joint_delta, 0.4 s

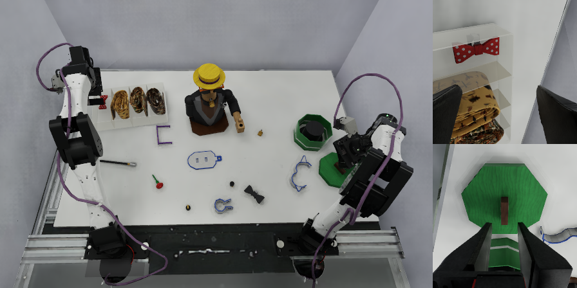R joints -36 96 70 -56 -19 -65, 267 -473 76, 29 17 -94, -50 86 0, 36. L joints 13 134 126 -50 -13 -87, 567 442 110, 44 34 -83, 85 14 51, 85. Camera -170 17 962, 50 -3 -87, -2 -100 3

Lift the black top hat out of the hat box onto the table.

R505498509495497506499 L500500500500500500501
